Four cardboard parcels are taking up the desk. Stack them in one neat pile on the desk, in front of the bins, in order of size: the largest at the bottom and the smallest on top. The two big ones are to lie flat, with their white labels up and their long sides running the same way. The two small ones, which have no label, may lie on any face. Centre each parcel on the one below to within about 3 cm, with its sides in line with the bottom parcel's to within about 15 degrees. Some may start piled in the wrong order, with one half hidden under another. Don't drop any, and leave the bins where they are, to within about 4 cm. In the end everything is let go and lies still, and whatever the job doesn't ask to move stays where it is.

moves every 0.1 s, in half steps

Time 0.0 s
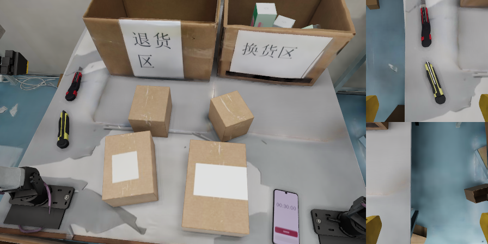C559 R662608332505588547600498494095 L371608359505588547600499491094

R488496497503498496474 L508498501506508497474
R475494495505496491474 L514496502509516495474
R450502486505494491486 L524508497509524493486
R427506483505490491500 L527516491507530491500
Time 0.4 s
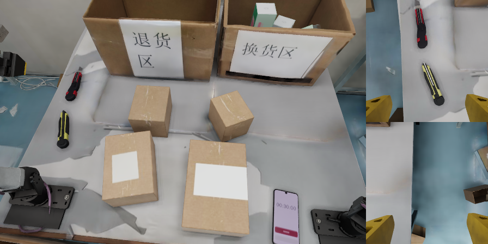C559 R657610331505588547600496496070 L373610359510587547599497485068

R442506485503492494500 L523512491505524493500
R444506485503492496500 L523512493507524493500
R442510485503492496500 L527514493507526491500
R432516484504492498500 L527516489507528491500
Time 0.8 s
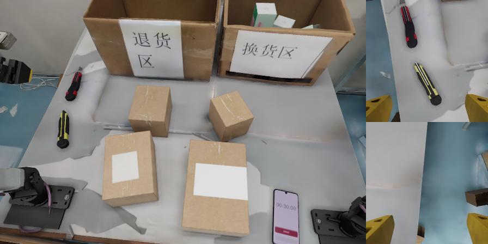C559 R646612328504588548600494504070 L376614358518587546596493474068

R423510479504492498500 L529514488507528491500
R425508479505492495500 L529514488507530491500
R429510480504494498500 L529514486507528491500
R429514480504494498500 L529516486507528489500
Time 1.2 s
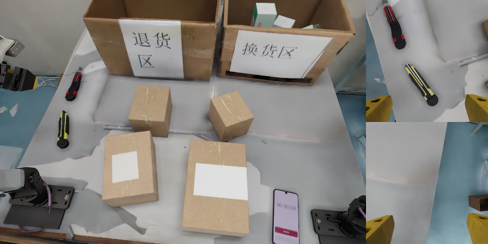C559 R632614325501587549599492512070 L380618356527586543592490463068

R429514482506496497500 L529518486507528489500
R434514484506496497500 L529516486507528489500
R433510482506498497500 L529516486507528489500
R434510484506498497500 L529516486507528489500
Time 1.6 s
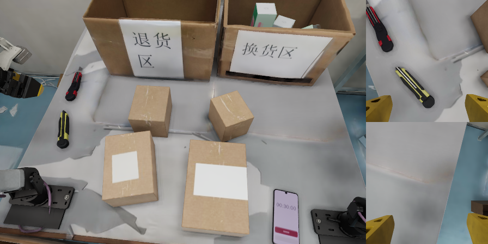C559 R621617322498586551598490520070 L383622355534585539587486453068

R444510489506500497500 L525512487507524489500
R444510489506500497500 L527514487505526489500
R442510489508502497500 L529516486505526487500
R455506493508502499500 L525512489503522490500
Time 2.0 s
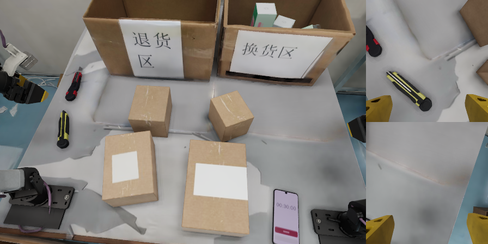C559 R606619318494586551594489531070 L386626353542584535581483443068

R455510493506504499500 L529518488501524488500
R451510498506504499500 L531522490501526488500
R451510498 L529524490499524488500
R449510496506502499500 L531524490499524488500
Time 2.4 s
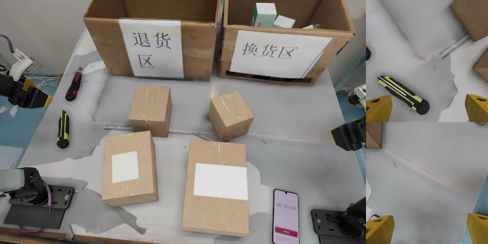C559 R596621316491585552592488536070 L388630352547583530575480436068

R443510497508502499500 L535522488500528486500
R439512495508498497500 L535520486500528486500
R437512496508498499500 L535522486500528486500
R435510496508500499500 L534520484500528486500
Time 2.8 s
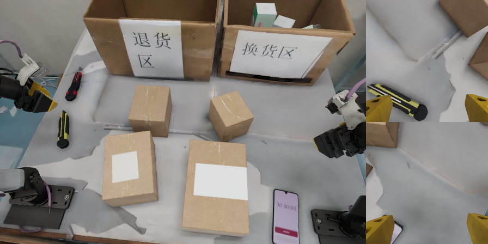C559 R586623313489585551590487542070 L391633351553581525568478430068

R427508493510496501500 L534522482500528484500
R452504500508500501500 L528514484500522486500
R450500500510500503500 L528514484500522486500
R441496497511498505500 L530514484500522486500
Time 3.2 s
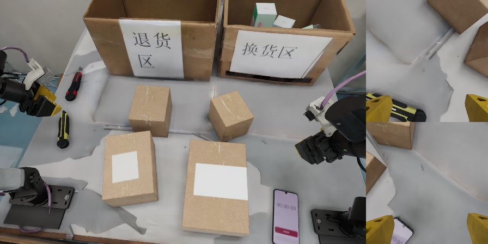C559 R574626311486585551586485549070 L394637349558579519558476422068

R424494489511490505500 L534520482500526484500
R441492495509494505500 L528514482498520486500
R439488497511496507500 L528514482498522486500
R431484496511494507500 L530514482500522484500
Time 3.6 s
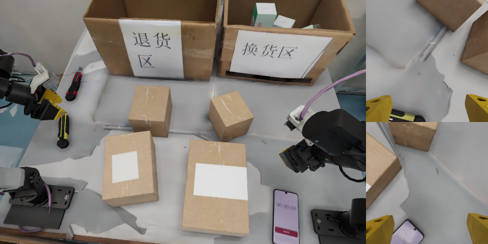C559 R564628307483585550581483556070 L397640348562577514550475417068

R414486490511488507500 L534520478498526482500
R437488498511494507500 L528514480498520484500
R437490496511494505500 L528512482498520484500
R433490492511492505500 L530514480498522484500
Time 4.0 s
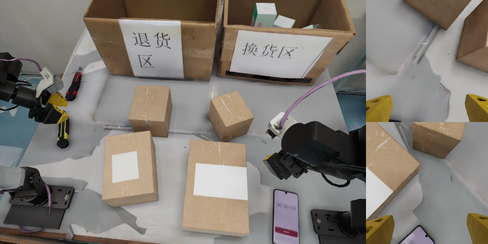C559 R553630305479584550577482562070 L399644347565575508541474413068

R416496488510488503500 L534520478498526482500
R411502485508486503500 L535522476496526482500
R412500487510484501500 L533520476498526482500
R412498487510484501500 L533518476498526482500
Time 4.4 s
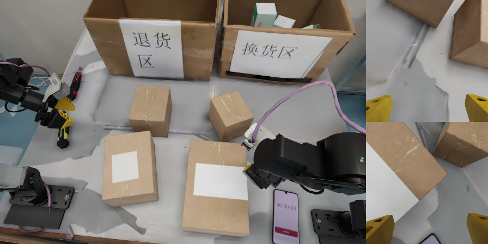C559 R540633301477584548570480569070 L403648345569573499529472409068

R410498487510482501500 L533520476498526482500
R409500485512480501500 L533520476498526480500
R413500484512480499500 L533518474498526480500
R413500482510480499500 L533518474498524480500
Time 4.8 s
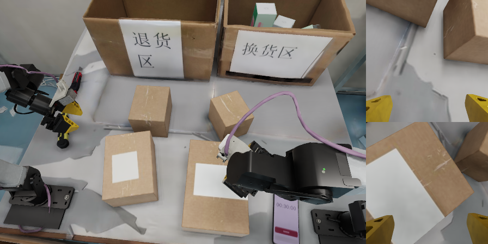C559 R528636297474584547563478575070 L406653343571570492518471406068

R411502483510480499500 L533516474496526480500
R415504484510482499500 L531516474496524480500
R413508480508480499500 L531516474496524480500
R413508478506480499500 L531516472496524480500
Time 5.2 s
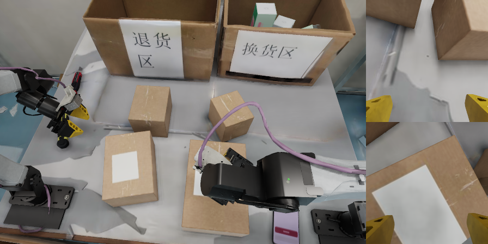C559 R513640293471584546553475581070 L410658341573566482503470405068

R414508476506480499500 L531516472496524480500
R414514470503478496500 L531516474494524481500
R417522466501476492500 L531516474494524481500
R428522469501478490500 L529512474494522483500
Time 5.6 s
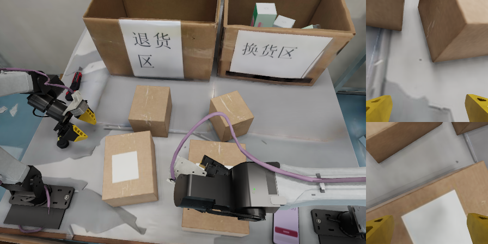C559 R499643289467584544545473585070 L413663338573563472489470405068

R436532470500478486500 L529512472492522483500
R438536471502476482500 L530512468488524485500
R446534474502478484500 L526510469486520486500
R451538478502480484500 L522506467483520490500
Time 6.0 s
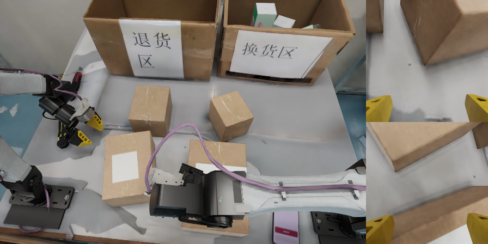C559 R488649286468586540534471589070 L417668335570559461476468408068

R457536479500482484500 L518500468481516490500
R466524486501486488500 L514494470481512492500
R476524489501488488500 L510492467479510496500
R485524490501490488500 L508492467478508499500
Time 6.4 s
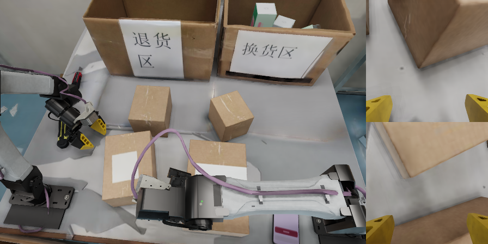C559 R482652285469587538528470591070 L418670332568557454469466411068

R485506492502494496500 L508486479483504496500
R489494495502498502500 L505482489489500495500
R496482497503500506500 L502478500493498495500
R494476497505502507500 L504476502495498493500
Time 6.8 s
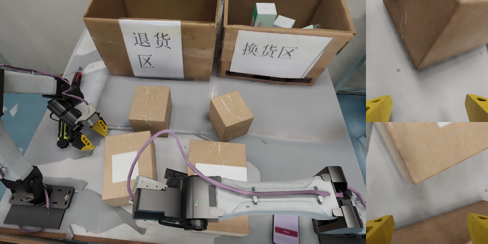C559 R480653284469587538527470591070 L419671332567557453467465412068

R492472497505502509500 L504476503497496492500
R490466497505504511500 L504476502497496492500
R490460499506504513500 L502476504497494492500
R488456503506506515500 L503474508499494492500
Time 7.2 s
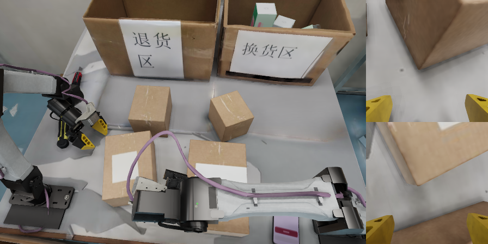C559 R480653284468586539527469591070 L419670333568557454467467412068

R490456503506506515500 L505474505499494490500
R492456503506504513500 L504472503499494490500
R494458501505504511500 L506472501497496492500
R494460501505504511500 L506472499497496492500
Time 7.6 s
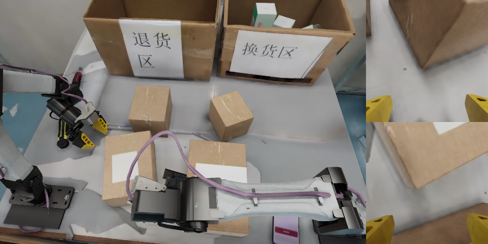C559 R479652284467586540529469591069 L419671334568557455468468411068

R496460500503504512500 L506474499497496492500
R496460500503502510500 L506474499495496493500
R496460500503502510500 L506474497495496493500
R496460500503502510500 L506474497495496493500
R496460500503502510500 L506474497495496493500
R496460500503502510500 L506474497495496493500
R496460500503502510500 L506474497495496493500
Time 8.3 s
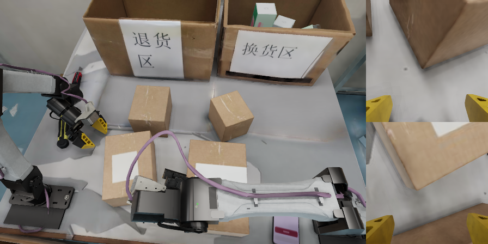C559 R479651284466585540529469591069 L419670334568557455468468411068

R498464500503502510500 L506472497495496493500
R500472500503502506500 L504474498495496493500
R500482500 L502480496495498495500
R500494502 L501486494494498497500
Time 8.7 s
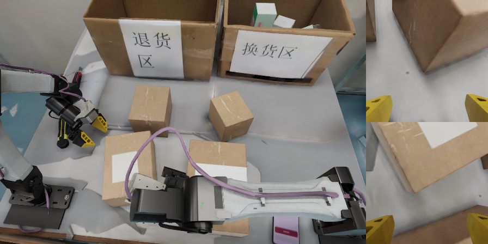C559 R478647284463583541531470590069 L419669334570556456468469410068

R504504502 L501488494494498499500
R506506501 L501488494494498499500
R504508502 L501488494
R506508501 L501488494
R506506501 L501488494
R506508501 L501488494
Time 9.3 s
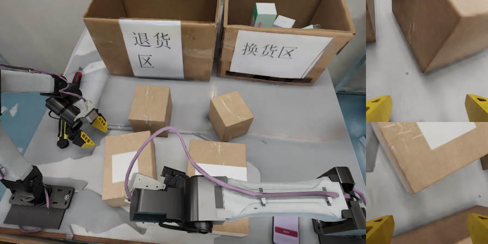C559 R478646284463583541531470590069 L420668334570555456468469410068

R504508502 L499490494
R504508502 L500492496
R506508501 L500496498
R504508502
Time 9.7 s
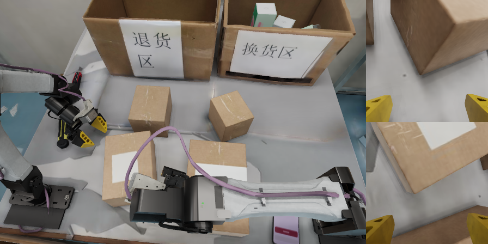C559 R478646284463583541531470590069 L420667334571554455468468411068

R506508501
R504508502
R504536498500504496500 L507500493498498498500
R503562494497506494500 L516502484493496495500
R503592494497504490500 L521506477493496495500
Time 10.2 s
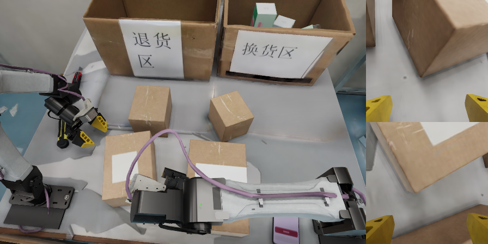C559 R478650284464584541532470590069 L420667333572553456469467411068

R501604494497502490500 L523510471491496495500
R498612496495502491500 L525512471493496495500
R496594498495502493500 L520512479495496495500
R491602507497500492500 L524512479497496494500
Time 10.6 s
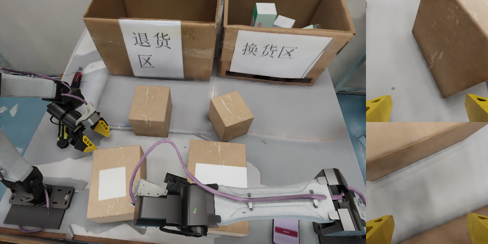C559 R479659284466585541532470590069 L423667329574549455470464412068

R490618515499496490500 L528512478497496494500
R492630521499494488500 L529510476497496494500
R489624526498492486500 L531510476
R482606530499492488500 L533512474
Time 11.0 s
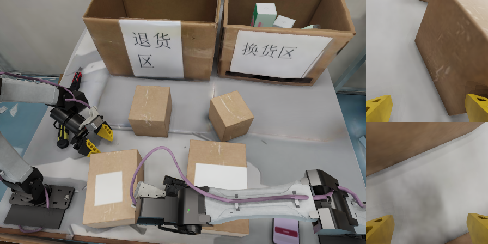C559 R477670286467585541531469590069 L427668325576547454470462412068

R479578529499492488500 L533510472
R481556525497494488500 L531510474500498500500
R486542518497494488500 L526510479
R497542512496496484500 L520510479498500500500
